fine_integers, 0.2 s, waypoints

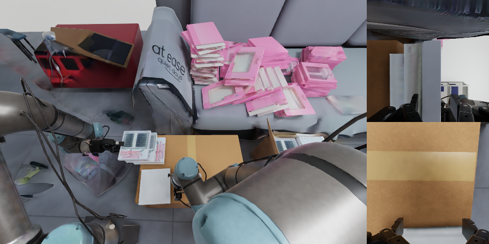R 221 19 -63, -1 17 -99, -100 -2 0, 87. L 411 311 -25, 2 -100 0, 0 0 100, 52. Camera 67 -28 778, 53 2 -85, 2 -100 -1
22147,1947,-6303,-21551,21135,1882,8721,41114,31072,-2494,15754,196,179,5156

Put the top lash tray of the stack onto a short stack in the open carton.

22216,2071,-6857,-21573,21126,1889,8724,41604,31455,-3091,15753,150,123,1210
